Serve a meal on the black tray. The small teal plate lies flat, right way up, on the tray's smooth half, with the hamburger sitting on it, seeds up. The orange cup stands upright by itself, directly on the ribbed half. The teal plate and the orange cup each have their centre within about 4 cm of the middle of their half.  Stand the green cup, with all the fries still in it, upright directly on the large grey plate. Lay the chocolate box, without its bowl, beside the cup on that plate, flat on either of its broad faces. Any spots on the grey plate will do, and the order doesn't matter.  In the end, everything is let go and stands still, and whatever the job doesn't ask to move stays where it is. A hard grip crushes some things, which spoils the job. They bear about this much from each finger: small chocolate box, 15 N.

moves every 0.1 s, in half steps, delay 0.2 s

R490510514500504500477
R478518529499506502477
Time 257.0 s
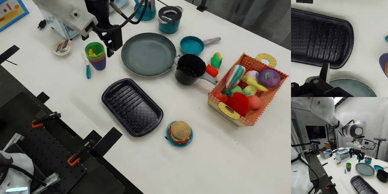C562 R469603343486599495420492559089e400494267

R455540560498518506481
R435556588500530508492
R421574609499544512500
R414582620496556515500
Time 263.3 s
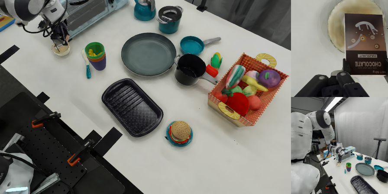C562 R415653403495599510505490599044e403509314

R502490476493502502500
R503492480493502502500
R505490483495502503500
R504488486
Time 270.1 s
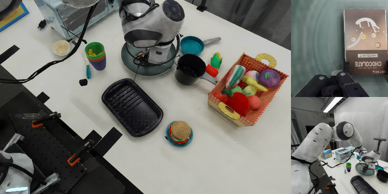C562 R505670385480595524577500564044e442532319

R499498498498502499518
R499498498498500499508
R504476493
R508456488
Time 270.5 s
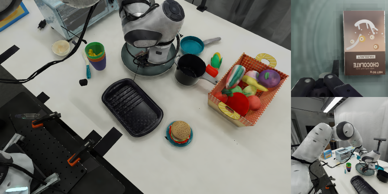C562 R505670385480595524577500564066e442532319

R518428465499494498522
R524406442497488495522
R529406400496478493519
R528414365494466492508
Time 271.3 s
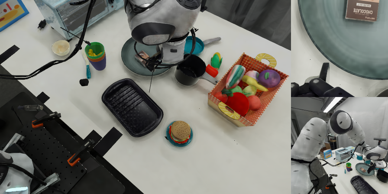C562 R519655365488598518564494577088e440522310

R529484315488430482500
R532486320488430482500
R534486323488434484500
R536486323490438485500
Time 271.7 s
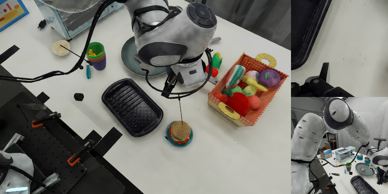C562 R527654337493599508535495594088e442517302

R530486342491448489500
R523486361494458492500
R514486396495470495500
R506488423497478497500
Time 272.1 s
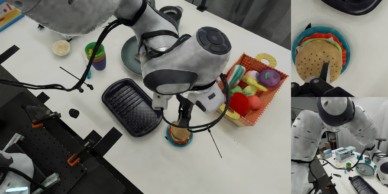C562 R534653313499600501510499599088e444515296

R498490454498486499500
R492490475500490500500
R489490487500492500500
R488490491500492500500
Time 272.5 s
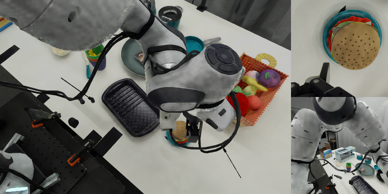C562 R537653304500600500504500600088e445515293

R488490491500494500500
R488490491500494500500
R488492491
R490494491
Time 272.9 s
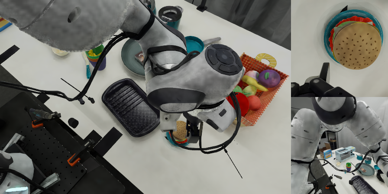C562 R536653304500600500502500600088e444514293

R494496492
R497498495
hold
hold
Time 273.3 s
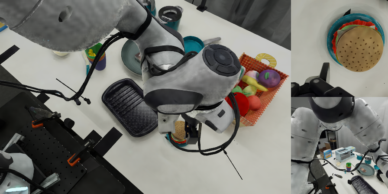C562 R535652303500600500501500600088e444513292

R504502501
R504502501
R504502501
R504502501
R504502501
R504502501
R504502501
R504502501
R504502501
R504502501
R504502501
R504502501
R504502501
R500522500
R496544499
R496568499
R496586501
R495580503
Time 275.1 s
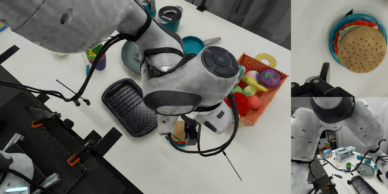C562 R535655302500600498501502600088e445515293

R499568504
R502546507
R506530508
R506516510
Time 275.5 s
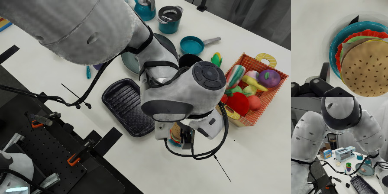C562 R534666302500600497501503600088e449519295

R506508510
R504504509
R502504509
R500504506
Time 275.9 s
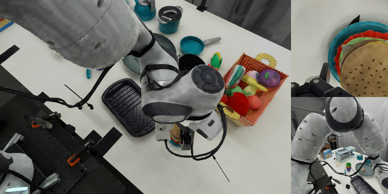C562 R534668302500600497501503600088e451521296

R500504506
R501502504504500499460
R501502502502500501460
R499500502502500501460
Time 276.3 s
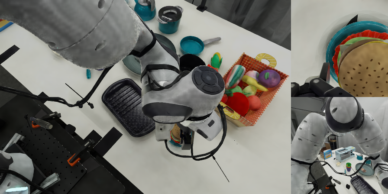C562 R534668302500600499501501600084e451521296

R499500502500500500460
R498500501500500500460
R496500501500500500460
R496480501500500500460
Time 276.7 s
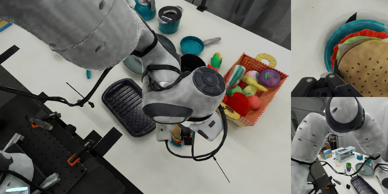C562 R535668303500600500501500600064e451521295

R496462501500500500460
R496424507500498500490
R492388512499496502490
R483370531499494504490
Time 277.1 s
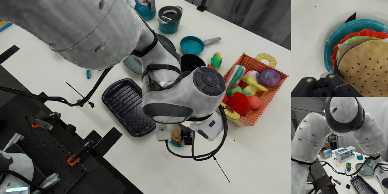C562 R536666303501600500501500600064e450520295

R473366547499494504490
R464384573497492503490
R457408590495492505490
R451438613495490505490
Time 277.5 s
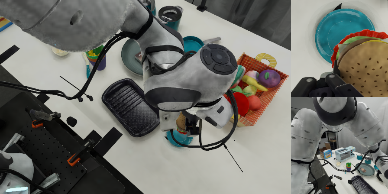C562 R537650311502600502496498600064e443514294

R451458628495488505490
R454474641493484504490
R458482648493484504490
R463488652493482502490
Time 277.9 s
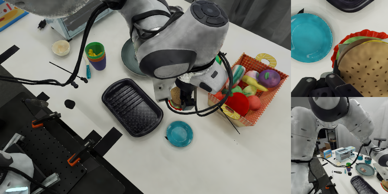C562 R530643331501600503488497599064e438511297

R469494651491482502490
R472498650491482502490
R476500651489482501490
R478500651489482501490
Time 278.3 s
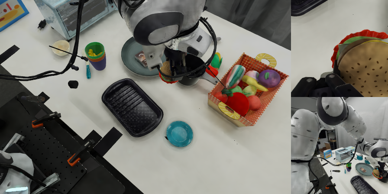C562 R524642356501600504477496597064e436514303

R481500654489482501490
R484510645490484499490
R488520638490486499490
R491540618490490499490
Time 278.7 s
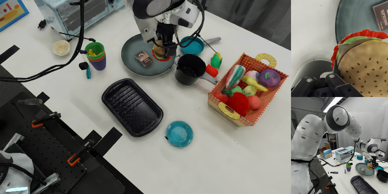C562 R518642381499600504466496594064e437521312

R495556602490492497490
R500578575488494497490
R504592555488496497490
R508588531488498497490
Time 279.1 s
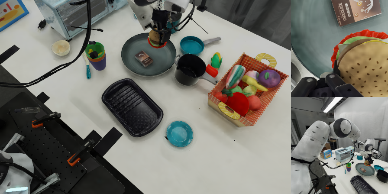C562 R515649398499600504460496591064e439531320

R512578518491498495490
R514556510493500496490
R514538508495500495490
R514520508495502495490
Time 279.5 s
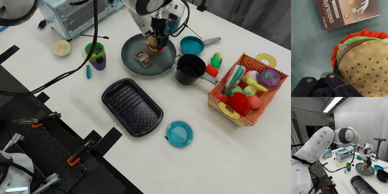C562 R514663402497600501458498591064e441540325

R513512506497502495490
R511504505497502495490
R512498503497502495490
R510496503497502495490
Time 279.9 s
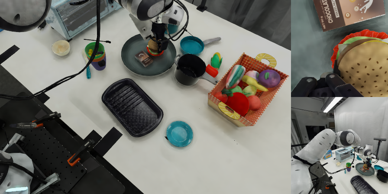C562 R515667402498600501458498591064e442544327

R510496503497502495490
R510496503497502495490
R508496502497502495490
R508496502497502495490
R506498502
hold
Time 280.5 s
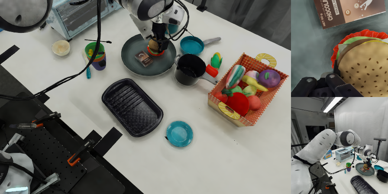C562 R516667402499600501458499591064e442544327

hold
hold
hold
hold
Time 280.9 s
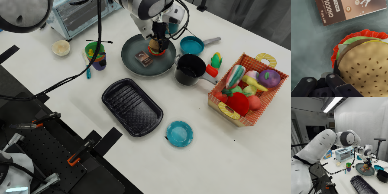C562 R516667402500600500459500591064e442544327

hold
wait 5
R501498498500500500525
R501498498500500500525
R501498498500500500525
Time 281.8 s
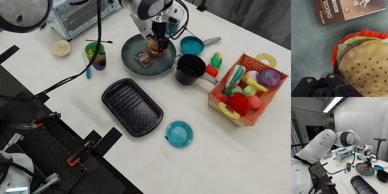C562 R516667403500600500459500591064e442545327

R501498498500500500517
R501476498500500500508
R499456498
R498430493
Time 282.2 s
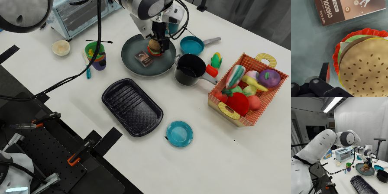C562 R516666403500600500459500591088e442544327

R495412488
R496416445493502502460
R498428402488506505460
R500450353482510505460
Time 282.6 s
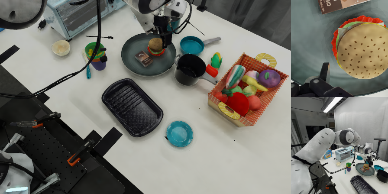C562 R519657404503600502459499591085e441540325

R503466322479516507460
R500480307476520506463
R498484302474522505474
R495488304472526505484
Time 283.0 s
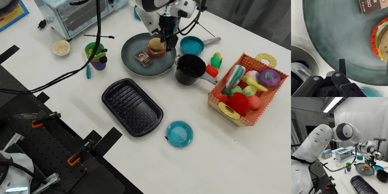C562 R525652384504600493465508593043e440532321

R492488307472526505495
R494488310472528503500
R495486312473528501500
R494492316473528499500
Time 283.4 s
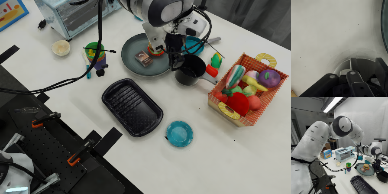C562 R530652356504598479478522595027e440527316

R493498318473526499500
R491514334477522500500
R491528350481518501500
R490548385485514500500
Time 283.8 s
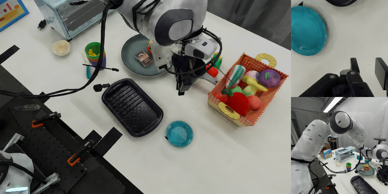C562 R535652329503593465492536593027e441525314

R493566411490510499500
R494570445494508498500
R492568467496504499500
R492548483
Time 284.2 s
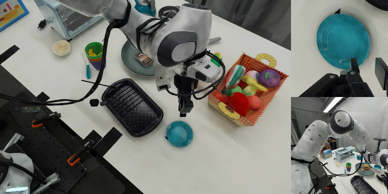C562 R535659314501591458498542591027e443527314

R492528492
R493512496
R492504498
R494502500
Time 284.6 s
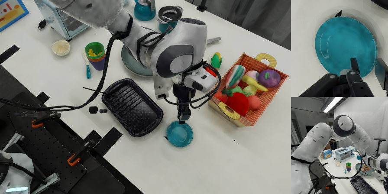C562 R535665312502590457499543590027e444530315

R492502500
R492502500
R494502498
R494500498
R496498499
R496498499
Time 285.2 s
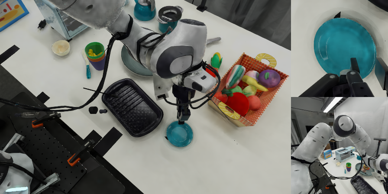C562 R534665312501590457499543590027e445530315

R496496501
R496496501
R496496499
hold
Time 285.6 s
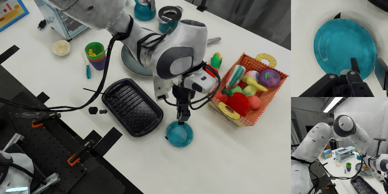C562 R534665312501590457499543590027e445530315

hold
hold
hold
hold
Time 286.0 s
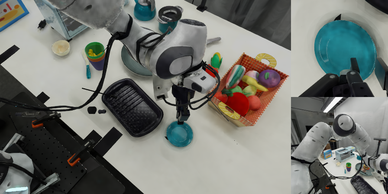C562 R534665312501591458499542591027e445529314

hold
R502506501
R503512503
R503516503
R504520501
R504526499
R506526500
R507528498
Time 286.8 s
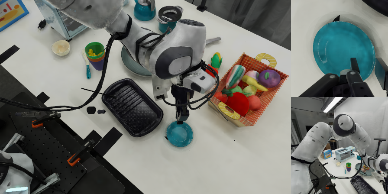C562 R533666313501591458498542591027e445529314

R506528500
R508528500
R508528500
R510526501
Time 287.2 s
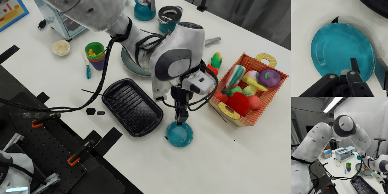C562 R533668312501591458498542591027e445530315

R510526501
R510526503
R510526503
R512528503
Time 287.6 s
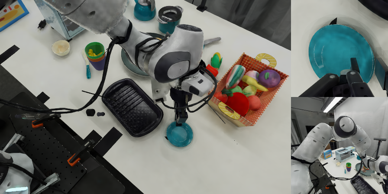C562 R533669312501591458498542591027e446531315

R512528503
R512528503
R514528504
R514528504
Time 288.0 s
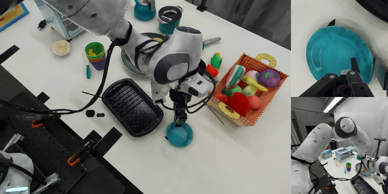C562 R532671312501591458497542591027e446532315

R500500500500500500500
hold
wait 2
R500500500500500500473
R500500500500500500473
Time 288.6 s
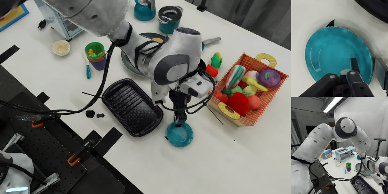C562 R532671312501591458497542591027e446532315

R500498500500500500477
R500498500500500500488
R498500499500500500491
R498500499500500500491
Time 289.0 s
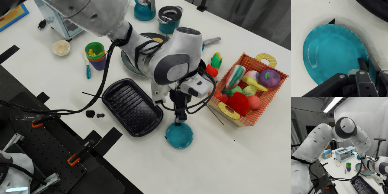C562 R533671312501591458497542591009e446532315

R498500499500500500491
hold
R498492499
R498484499
R500464500
R499446502
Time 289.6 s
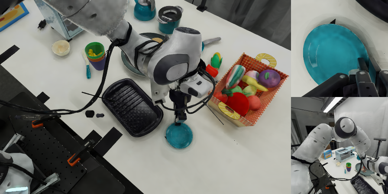C562 R532671312502590457497543590009e446531315

R499426502
R494414500
R490430497498500506493
R489452495496500505494
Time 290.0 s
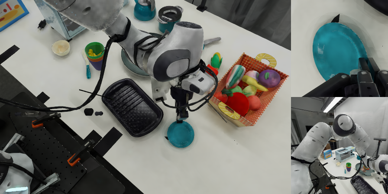C562 R534664312503591459498541591006e444528314

R490474491495500505494
R492486490495500505494
R494490490493500502494
R496490491493500502494
